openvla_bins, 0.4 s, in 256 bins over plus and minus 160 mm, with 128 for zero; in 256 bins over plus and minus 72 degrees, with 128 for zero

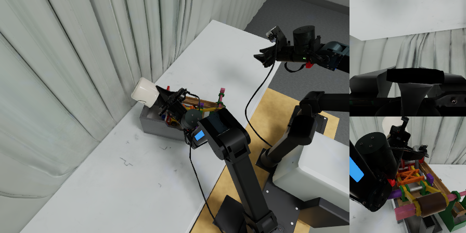R 350 -258 848, -59 -24 77, -73 58 -37, 44. L -67 -108 790, -67 -74 5, 53 -52 -67, 6. Camera 874, -1 -52 -86

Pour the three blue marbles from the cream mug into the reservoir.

128 128 128 128 128 128 132 128 129 128 128 128 128 0
